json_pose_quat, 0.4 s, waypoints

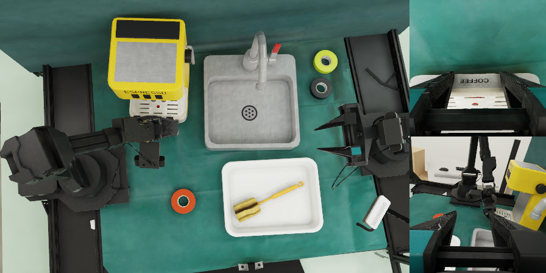R -1 -181 304, -1 100 2, 99 1 11, 42. L 144 240 29, 30 -4 -95, 15 99 1, 57. Camera -130 118 1218, 18 -2 -98, -11 -99 0
{"right": {"position": [-0.001, -0.181, 0.304], "rotation": [0.479, -0.465, -0.525, -0.528], "gripper": 0.042}, "left": {"position": [0.144, 0.240, 0.029], "rotation": [0.152, 0.073, 0.986, -0.008], "gripper": 0.057}}

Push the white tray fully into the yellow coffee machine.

{"right": {"rotation": [0.479, -0.465, -0.524, -0.528]}, "left": {"position": [0.129, 0.233, 0.058], "rotation": [0.165, 0.067, 0.984, -0.028], "gripper": 0.067}}
